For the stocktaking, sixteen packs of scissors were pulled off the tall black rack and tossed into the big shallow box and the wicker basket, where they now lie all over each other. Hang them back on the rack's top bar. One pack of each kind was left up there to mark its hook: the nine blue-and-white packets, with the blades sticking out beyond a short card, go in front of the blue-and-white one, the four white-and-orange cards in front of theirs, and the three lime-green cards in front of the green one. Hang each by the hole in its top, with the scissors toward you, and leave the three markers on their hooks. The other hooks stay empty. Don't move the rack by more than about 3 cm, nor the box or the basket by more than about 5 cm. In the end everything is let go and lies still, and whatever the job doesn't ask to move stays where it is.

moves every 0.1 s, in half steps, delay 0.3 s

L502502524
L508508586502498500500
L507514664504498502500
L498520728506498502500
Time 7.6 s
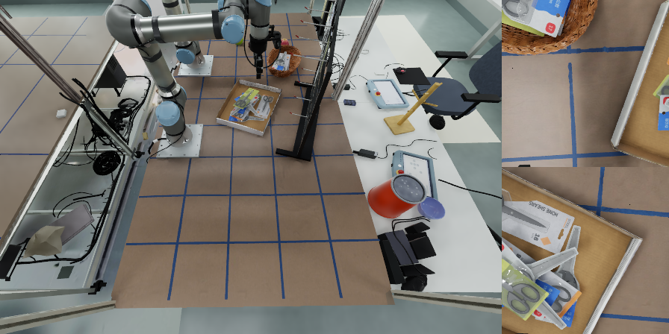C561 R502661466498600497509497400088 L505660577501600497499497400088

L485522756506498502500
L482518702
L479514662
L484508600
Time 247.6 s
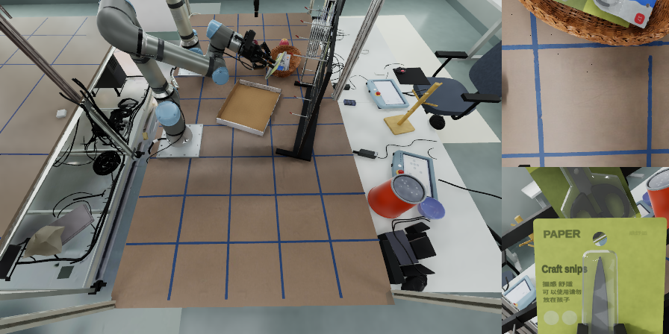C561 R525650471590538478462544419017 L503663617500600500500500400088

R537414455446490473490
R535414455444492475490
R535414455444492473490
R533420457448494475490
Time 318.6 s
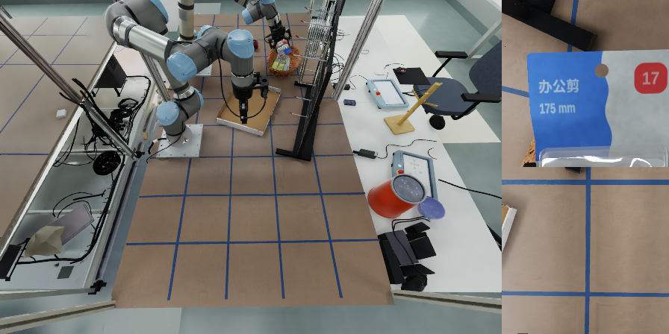C561 R487663399500600500500500400088 L549697580546589495413544479082

L497426432461466463490
L497426432459466463490
L497426432459468463490
L497426432457470465490
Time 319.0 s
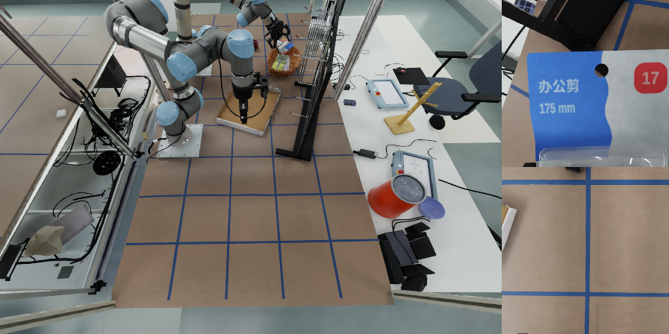C561 R487663399500600500500500400088 L550688572560579491425552459082

L497426432455472465490
L497426432455472465490
L497426432453474465490
L497426432451476467490
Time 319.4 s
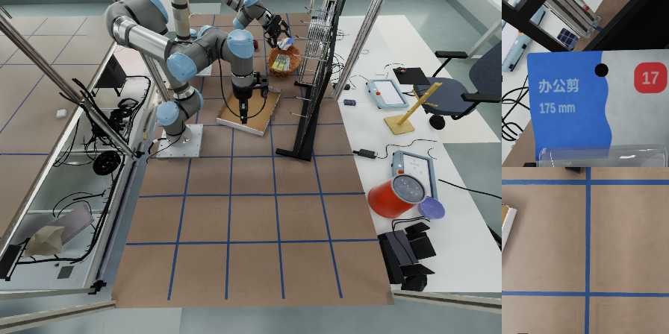C561 R487663399500600500500500400088 L550679563573567487440554441082

L497428432451478467490
L497428432451480469490
L497428434451482469490
L499428434453484471490
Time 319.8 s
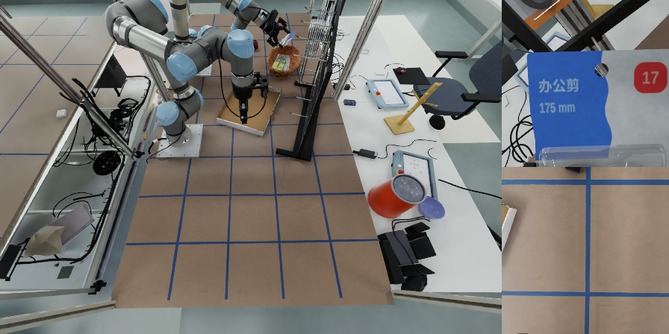C561 R487663399500600500500500400088 L550669555584552484455549425082

L501428434455486471490
L503428432458488473490
L505428432460490475490
L507428432462492477490
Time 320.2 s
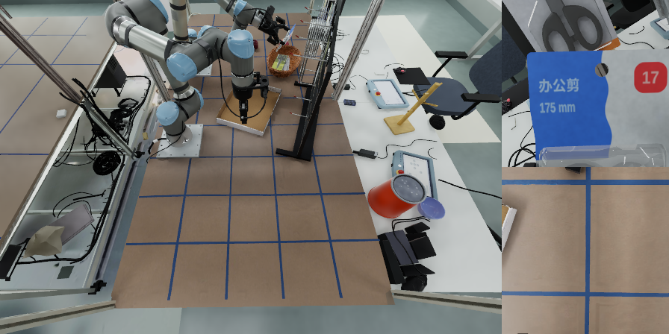C561 R487663399500600500500500400088 L550660547591537482467538414082

L509428432464494479490
L511430430466494481490
L513430430468496481490
L513430430470496483490
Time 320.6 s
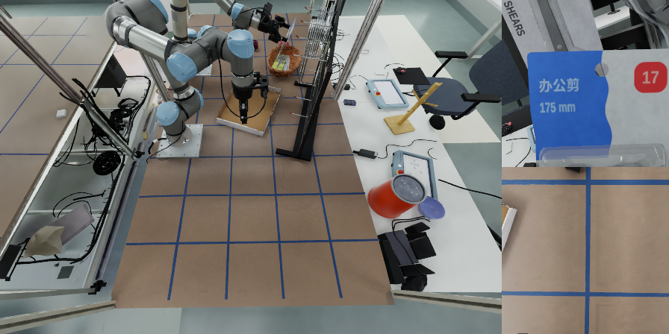C561 R487663399500600500500500400088 L551651539595524480474526407082

L515432432472496484490
L515432432474498484490
L517432432476498486490
L517432430478498488490
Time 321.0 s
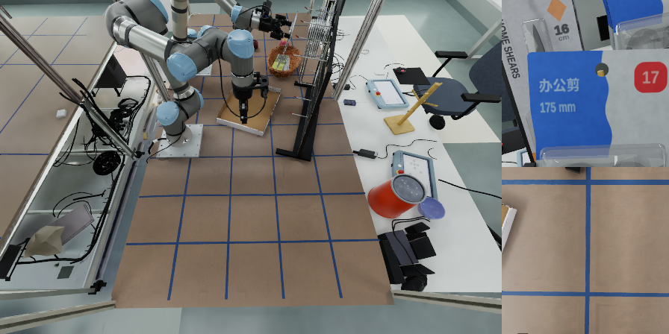C561 R487663399500600500500500400088 L552642531597514480478515404082

L519432430480500488490
L519434430482500490490
L521436432482500490490
L515452448488500492490
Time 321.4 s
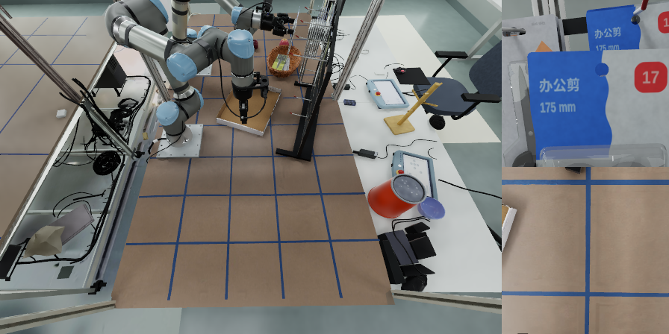C561 R487663399500600500500500400088 L554633523598506479479507402082

L511470464492500496490
L506484480
L504496490
L502500494
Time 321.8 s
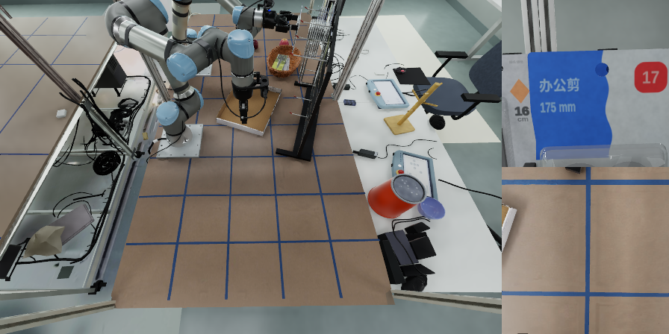C561 R487663399500600500500500400088 L556626515598501479479501402082

L502504496
L502504498
hold
hold
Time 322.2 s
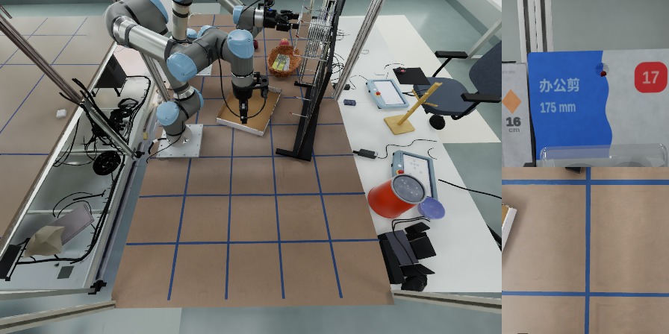C561 R487663399500600500500500400088 L556625514598500479479501402082

hold
hold
hold
L504502500498498498490
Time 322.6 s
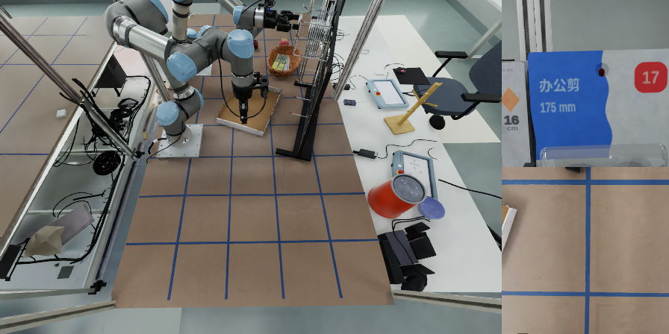C561 R487663399500600500500500400088 L557625514598501479479501402082

L508504498
L514504496
L518502494
L520504494
L522506494
L522506494
L522508494
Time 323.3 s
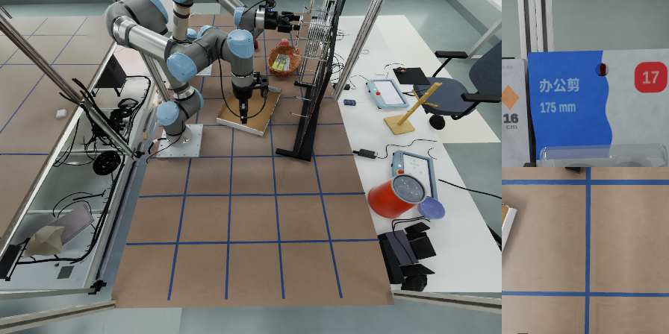C561 R487663399500600500500500400088 L558626513598500480480500402082

L518506496
L518504496500504498490
L518502496500506498490
L516500496500508498490
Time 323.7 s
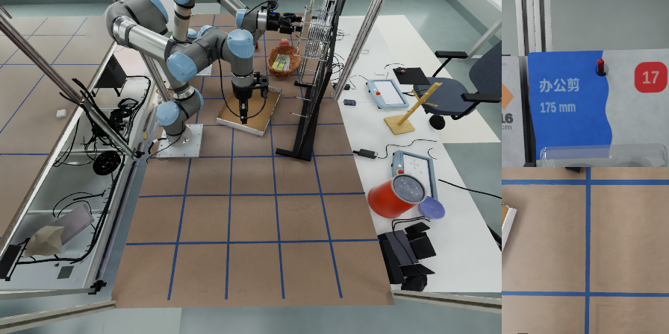C561 R487663399500600500500500400088 L561627513598500480480500402082

L516498496500508498490
L514498496500506498490
L514498498
L514498498500504500490
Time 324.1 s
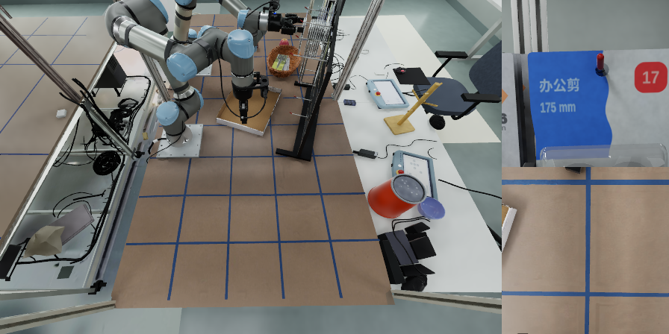C561 R487663399500600500500500400088 L563627512597499477477500403082

L514498498
L512498498500504500490
L512500498
L510500498
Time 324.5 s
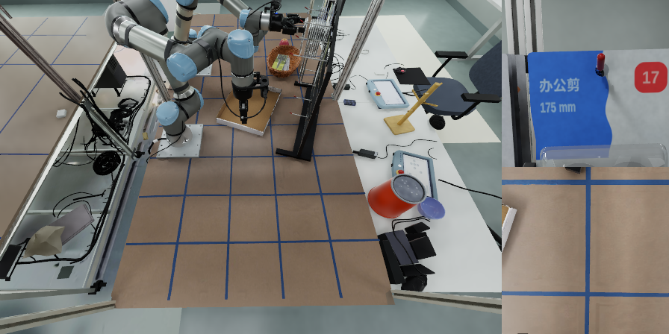C561 R487663399500600500500500400088 L564627511597499476476500403082

L510500498500504500490
L510498498
L510498498
L510498498
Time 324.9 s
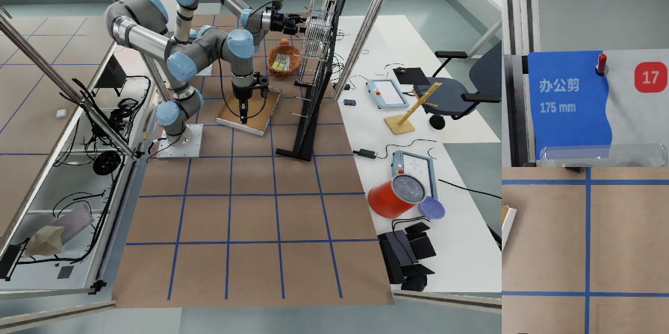C561 R487663399500600500500500400088 L565627511597499474474500403082

L510500500
L510500500500502500490
L510500500
L510500498
